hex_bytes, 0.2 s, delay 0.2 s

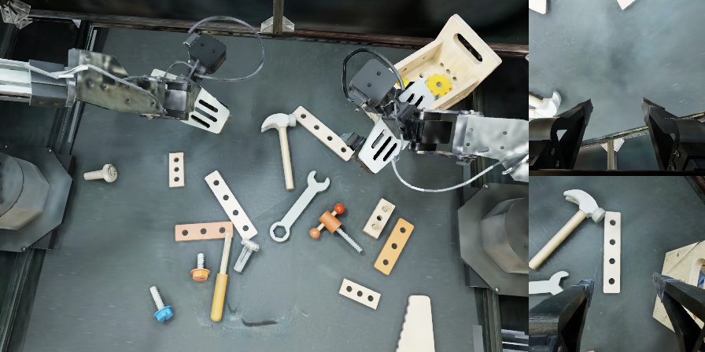R 160 582 268, -38 80 45, 64 -12 76, 58. L -116 643 331, 19 90 40, -86 -5 51, 60. Camera 711, 0 96 29, 100 0 0

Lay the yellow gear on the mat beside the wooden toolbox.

7E48F279D84576C73C279800800800800800800000
